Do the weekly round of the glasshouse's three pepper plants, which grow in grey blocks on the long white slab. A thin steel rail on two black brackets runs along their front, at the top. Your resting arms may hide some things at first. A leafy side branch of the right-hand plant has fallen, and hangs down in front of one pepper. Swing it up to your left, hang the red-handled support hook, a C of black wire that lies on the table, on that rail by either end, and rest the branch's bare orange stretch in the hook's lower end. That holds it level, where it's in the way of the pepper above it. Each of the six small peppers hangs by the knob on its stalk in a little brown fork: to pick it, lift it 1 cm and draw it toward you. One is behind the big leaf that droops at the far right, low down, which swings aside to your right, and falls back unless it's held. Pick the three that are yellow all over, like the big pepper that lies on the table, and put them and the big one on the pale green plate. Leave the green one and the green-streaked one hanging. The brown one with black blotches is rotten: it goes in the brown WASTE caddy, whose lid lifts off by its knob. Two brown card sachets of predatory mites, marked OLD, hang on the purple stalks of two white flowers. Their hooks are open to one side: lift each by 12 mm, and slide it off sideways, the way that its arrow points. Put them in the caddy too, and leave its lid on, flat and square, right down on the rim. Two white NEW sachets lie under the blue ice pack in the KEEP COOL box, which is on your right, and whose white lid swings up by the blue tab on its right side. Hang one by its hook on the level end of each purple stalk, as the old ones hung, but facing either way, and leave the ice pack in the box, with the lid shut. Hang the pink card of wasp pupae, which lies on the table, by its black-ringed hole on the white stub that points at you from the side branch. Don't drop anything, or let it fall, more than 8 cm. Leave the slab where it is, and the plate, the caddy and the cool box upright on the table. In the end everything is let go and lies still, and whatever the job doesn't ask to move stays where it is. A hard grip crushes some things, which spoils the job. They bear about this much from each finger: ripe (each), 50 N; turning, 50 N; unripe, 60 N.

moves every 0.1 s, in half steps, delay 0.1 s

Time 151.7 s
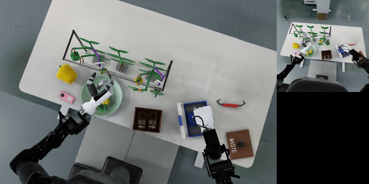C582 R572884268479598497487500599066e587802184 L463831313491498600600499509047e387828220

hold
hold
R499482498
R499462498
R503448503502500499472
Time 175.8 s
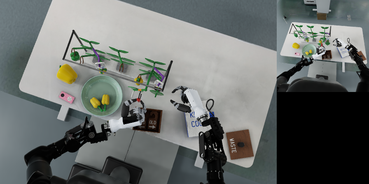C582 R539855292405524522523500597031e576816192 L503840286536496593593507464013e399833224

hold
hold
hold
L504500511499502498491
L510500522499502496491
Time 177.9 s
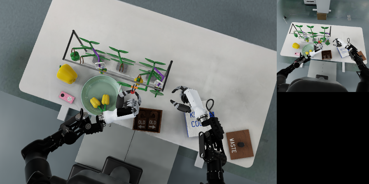C582 R539855292405524522523500597032e576816192 L497835294536482592593508465013e396830231

L486482503511500501491
L489480504506498500491
L491472503506500498491
L490470501508500497491
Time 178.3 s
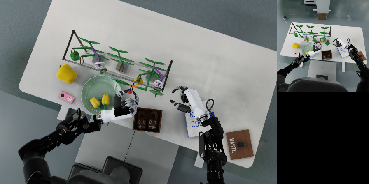C582 R539855292405524522523500597032e576816192 L495831295536476590593511466013e394828231

L492480503
L496480501
L497476503
L498482501
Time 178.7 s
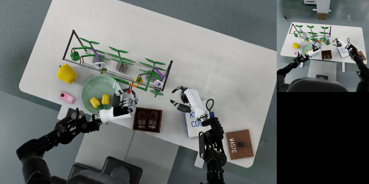C582 R539855292405524522523500597032e576816192 L494826295536474590593511466013e393827231

L498492501
hold
hold
hold
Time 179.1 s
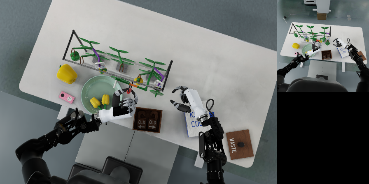C582 R539855292405524522523500597032e576816192 L494825295536474590593511466013e392827231

hold
L500498506491502503491
L501496508480502505491
L503492508481502506491
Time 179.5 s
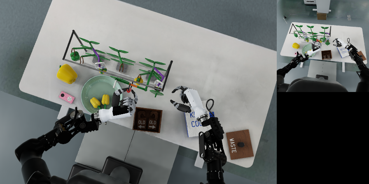C582 R539855292405524522523500597032e576816192 L494825295537479591593510465013e392827232

L501494504489502504491
L501494504489502504491
L503498508483502506491
L503494508483504506491
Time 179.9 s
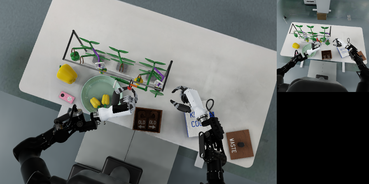C582 R539855292405524522523500597032e576816192 L494824296538492592592509462013e391825233

L501498504492502503491
L501502502
L500508500
L500510500
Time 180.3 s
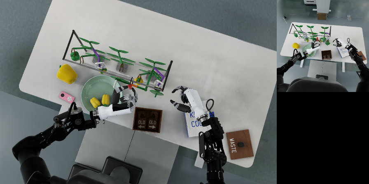C582 R539855292405524522523500597032e576816192 L494824297540497592592508461013e390824234

L500510500
L500510500
L502508499
L502506499
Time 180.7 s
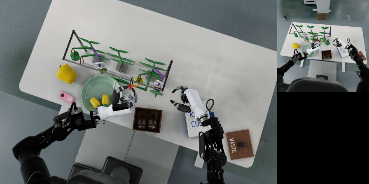C582 R539855292405524522523500597032e576816192 L494826297540497592592508461013e391825234

L502504499
hold
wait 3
L500502500500500500519
L500500500500500500519
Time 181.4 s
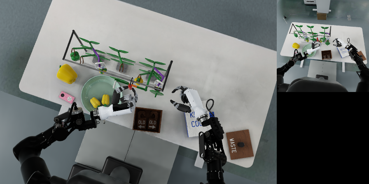C582 R539855292405524522523500597032e576816192 L495826297539497592592508461013e391825234

L500500500500500500510
hold
hold
hold
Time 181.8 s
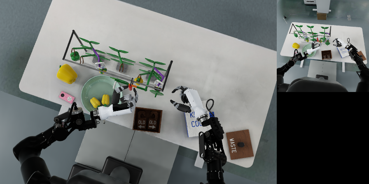C582 R539855292405524522523500597032e576816192 L495826297540497592592508461021e391825234

hold
L498500494
L494500489
L494502487
L494504489
L495502491
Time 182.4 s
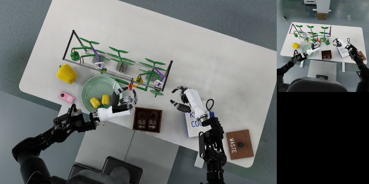C582 R539855292405524522523500597032e576816192 L494826295540497592592508461021e390825233

L495502491
L496502493
L496502493500500500531
L496500493500500500531
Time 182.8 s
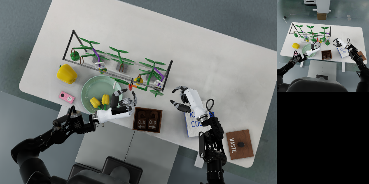C582 R539855292405524522523500597032e576816192 L493826294539497592592508461029e389825232

L496500493501500502515
L496500493
L496502493
L496502493
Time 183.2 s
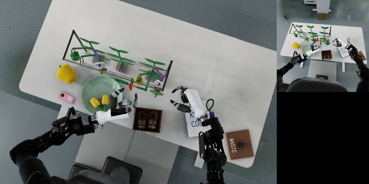C582 R539855292405524522523500597032e576816192 L493826292539497592592508461049e388825231

L496500493
L496500493
L496500493
L496502495
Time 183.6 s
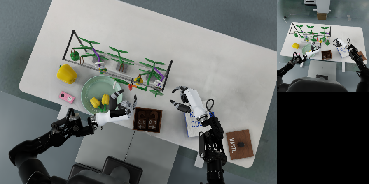C582 R539855292405524522523500597032e576816192 L492826291540497592592508461049e387825230

hold
hold
hold
hold
R477506506500500500492
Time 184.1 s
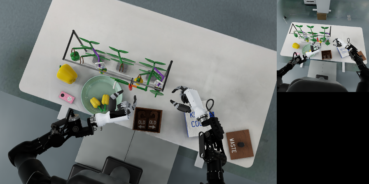C582 R539855292405524522523500597032e576816192 L492826290539497592592509461049e386825229

R455512509500500500492
R442514509500498500487
R446516510500500500489
R456512509
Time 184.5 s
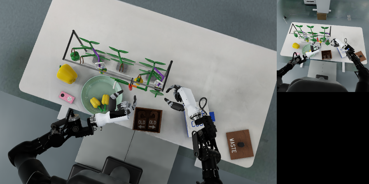C582 R531856294406524522523500597021e573818193 L492826290539497592592509461049e386824229

R463510504
R482506502500498500489
R493504498500498500489
hold
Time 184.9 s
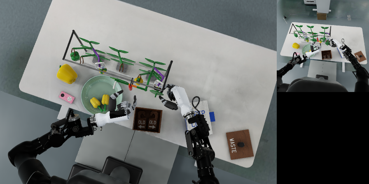C582 R525858295405524522523500597007e570820195 L492826290539497592592509461049e386824229

R499502498500500500505
hold
hold
R518490492497500497500
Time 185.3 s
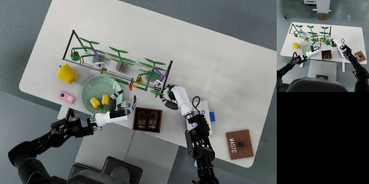C582 R526858295406524522523500597004e571819195 L492826290539497592592509461049e386824229

R537476485497500492500
R542462486497500492500
R538454489497500492500
R527446493499500492500
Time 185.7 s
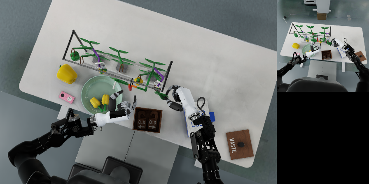C582 R532853293407529522523501597004e575816192 L492826290539497592592509461049e386824229

R520440495499500492500
R506438500499500492500
R497438503499500492500
R491450505
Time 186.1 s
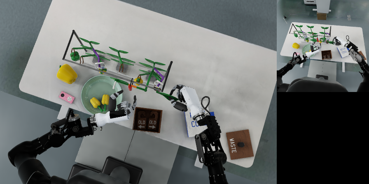C582 R534842292409535521523502597004e580811190 L492826290539497592592509461049e386824229

R489462506501498496500
R495482504
R497488503
R499490503
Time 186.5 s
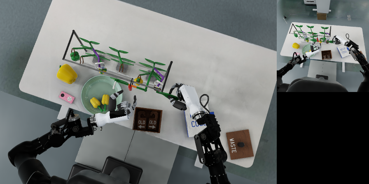C582 R533838292410538520523502597004e581808192 L492826290539497592592509461049e386824229

R499490503
R499490503
R499492503
R499492503
R499494503
R499494503
R499496503
R499496503
hold
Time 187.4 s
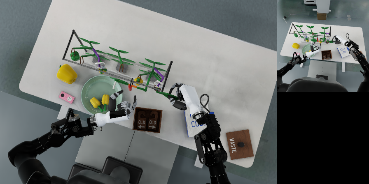C582 R533837292410538520523502597004e581808192 L492826290539497592592509461049e386824229

hold
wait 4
L504506501497500499500e505502502
L515524506495498498500e515506507
L530544509490496497500e530512515
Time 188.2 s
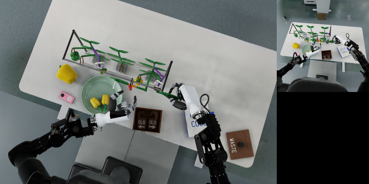C582 R533836293410538520522502597004e581808192 L492828290539498592592508461049e387825230

L545562508489496498500e545516521
L558572503490498497500e557518525
L565576499494498500500e565516529
L570574493499500503500e569512529
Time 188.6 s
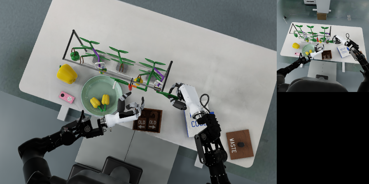C582 R533836293410538520522502597004e581808192 L501843290537505593593505462049e396827234

L568564487506502504500e570508527
L561552486508502506500e565504524
L552538486511504507500e558502520
L542522492512504504500e545500514
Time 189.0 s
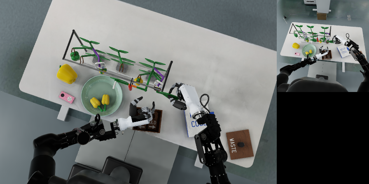C582 R533836293410538520522502597004e581808192 L513858287539504592592511461049e408829238

L526510495509502501500e530498509
L512500498e514500504
L505498502
L503498503
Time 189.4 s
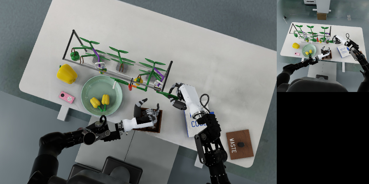C582 R533836293410538520522502597004e581808192 L517860286540500592591514461049e413829240

hold
hold
hold
hold
hold
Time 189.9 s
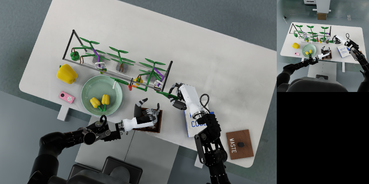C582 R533836293410538520522502597004e581808192 L518860286540500592591514461049e414829240

hold
L504500511
L510500522
L512498528
L513498525
L513498525
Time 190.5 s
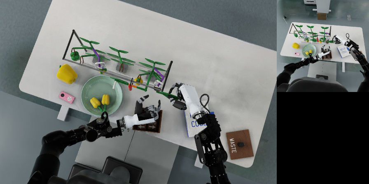C582 R533836293410538520522502597004e581808192 L519860290540500592591514461049e417828241

L513496525
L513496527
L513498527
L515498525
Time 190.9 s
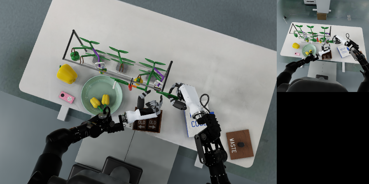C582 R533836293410538520522502597004e581808192 L521860296540500592591514461049e421827243

L515496525
L513496527
L510496518
L507498508500500500494
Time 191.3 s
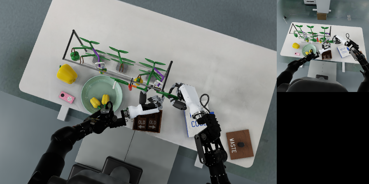C582 R533836293410538520522502597004e581808192 L524860301540500592591514461049e426826245

L504498505500500500494
L501498504500500500472
L501498502499500498473
L500500500499500498491
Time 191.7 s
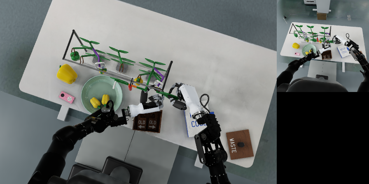C582 R533836293410538520522502597004e581808192 L524860302540500592591514461034e428825245

L500500500500500500491
L500500500500500500491
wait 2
L500494500
L500488500
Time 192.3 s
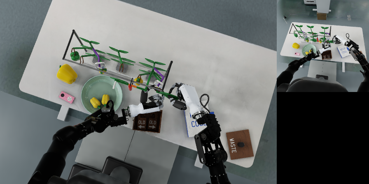C582 R533836293410538520522502597004e581808192 L525860302540500592591514460034e428825245

L498486501
L498488501
L495494491
L492498482
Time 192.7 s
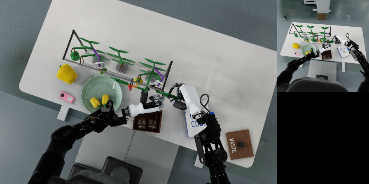C582 R533836293410538520522502597004e581808192 L525857301540500592591514460034e426825246

L490502476
L490506478
L493506486e487498505
L494504487e489496506
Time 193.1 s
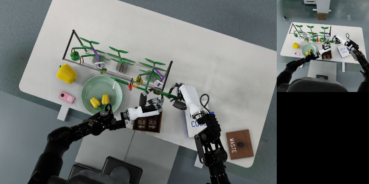C582 R533836293410538520522502597004e581808192 L523857297540500592591514460034e422826245

L494496489
L493500486
L493504486
L495502487
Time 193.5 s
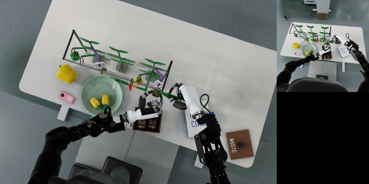C582 R533836293410538520522502597004e581808192 L522857295540500592591514461034e420826245

L496502489
L494504489
L495504491
L496504493
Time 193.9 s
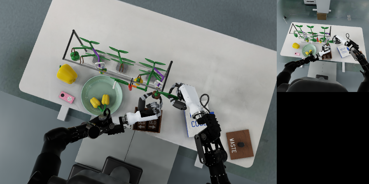C582 R533836293410538520522502597004e581808192 L522857293540500592591513461034e419826244

L497502492
L497504492
L497504491
L495502491
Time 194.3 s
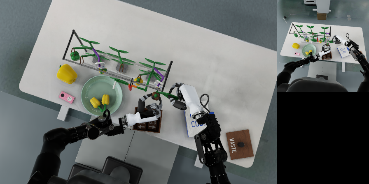C582 R533836293410538520522502597004e581808192 L521857291540500592591513461034e418826244

L495502491
L495504491
L497504491
L497504492
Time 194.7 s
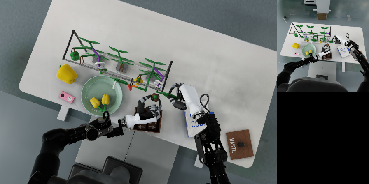C582 R533836293410538520522502597004e581808192 L521857290540500592591513461034e417827244

L496502493
L496502493
L496502495
L499504496
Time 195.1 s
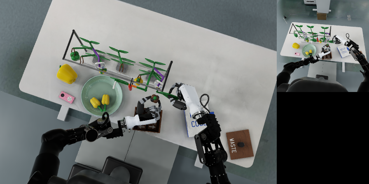C582 R533836293410538520522502597004e581808192 L520857289540500592591513461034e416827243

hold
hold
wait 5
L500498500e498500501
L502496499503502501490e499498503
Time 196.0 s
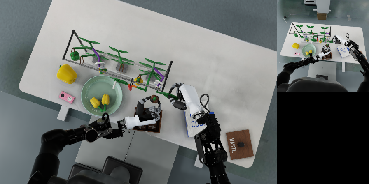C582 R533836293410538520522502597004e581808192 L520857288540500592591514461034e416827243

L505490496507504502490e499498503
L508484493511506501490e499496504
L510480492513506500490e500496506
L513476489518508502490e500494506
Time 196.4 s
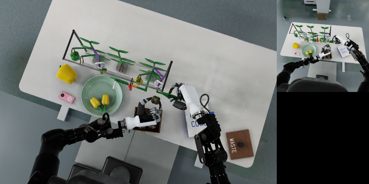C582 R533836293410538520522502597004e581808192 L521856287543495590589517458034e416827244

L514472485522510503490e501494508
L515468482524512502490e499494509
L516466480526514502490e501492510
L518464477528514501490e501492510
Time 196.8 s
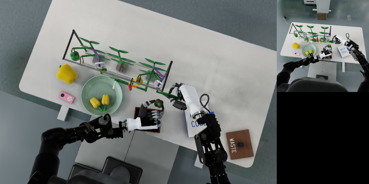C582 R533836293410538520522502597004e581808192 L525850283550482584585526455034e416826245

L518462473532514502490e502490512
L518460466535516503490e502490512
L519460464537518502490e500490513
L519462462539518502490e503488514
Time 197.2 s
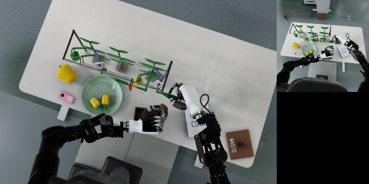C582 R533836293410538520522502597004e581808192 L529843275560464571579539453034e416824247

L517462456542518500490e503488514
L514464453545520502490e501486515
L512466449545520502490e501486515
L509470446547520501490e501486515
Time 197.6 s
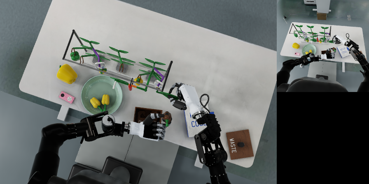C582 R533836293410538520522502597004e581808192 L532836265570445546572555457034e417822249

L508474442548522498490e503484514
L504478444550524498490e503484516
L501482442552524499490e503482516
L499488441552522499490e501482516
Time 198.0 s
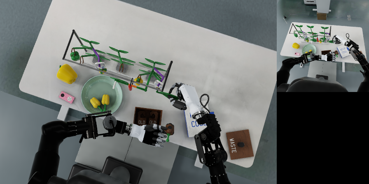C582 R533836293410538520522502597004e581808192 L533832252575434511565569468034e418819252

L495494442554524496490e501482515
L491498444554526496490e503482514
L488506445554524498490e501480515
L484510448556526496490e501480515
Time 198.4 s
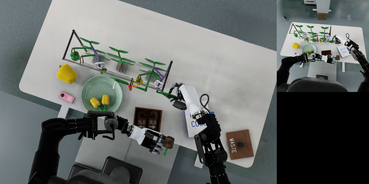C582 R533836293410538520522502597004e581808192 L532832239572437470562577487034e418816255

L481516456556526496490e503480514
L480522460556526496490e501480515
L478524465558526495490e503480514
L476526474558526495490e501478515
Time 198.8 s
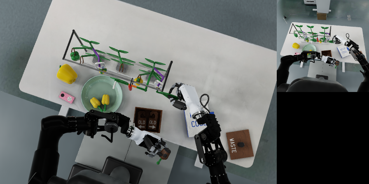C582 R533836293410538520522502597004e581808192 L528837229561457433563577508034e419812258

L475530481555526494490e503478514
L475534488555526494490e503478514
L473534496556526496490e502478512
L474532505556526496490e502478512
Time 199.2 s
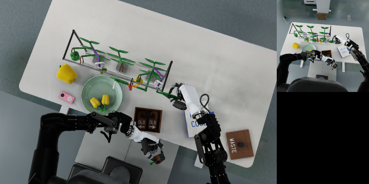C582 R533836293410538520522501597004e581808192 L522845224544489411569567525034e419808260

L476534510555526494490e502480512
L476532517553526495490e501480510
L479528524551526495490e501478510
L481528532551524495490e501478510
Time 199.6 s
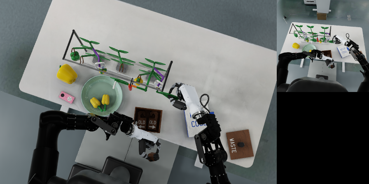C582 R533836293410538520522501597004e581808192 L517853227525526407578552536034e420804262

L483524536551524495490e501480510
L484518539551522495490e501480508
L489514542549522496490e501480508
L490510546547520496490e503480508
